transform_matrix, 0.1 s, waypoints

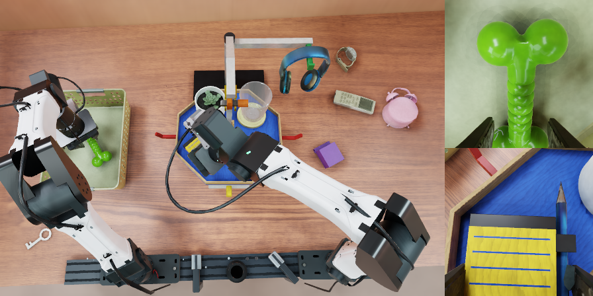R 280 74 157, 35 41 -84, 69 -72 -6, 72. L 345 411 57, -3 -2 -100, 54 -84 0, 39. Camera 33 31 895, 32 0 -95, -2 -100 -1
right matrix: 0.631 0.690 0.353 0.280 0.560 -0.721 0.408 0.074 0.536 -0.060 -0.842 0.157; gripper: 0.072
left matrix: 0.841 0.540 -0.025 0.345 0.540 -0.842 -0.018 0.411 -0.031 0.002 -1.000 0.057; gripper: 0.039

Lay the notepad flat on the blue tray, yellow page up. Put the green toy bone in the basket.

right matrix: 0.627 0.696 0.350 0.278 0.585 -0.717 0.378 0.071 0.514 -0.033 -0.857 0.140; gripper: 0.031
left matrix: 0.842 0.540 -0.008 0.347 0.540 -0.842 -0.010 0.412 -0.012 0.004 -1.000 0.086; gripper: 0.040
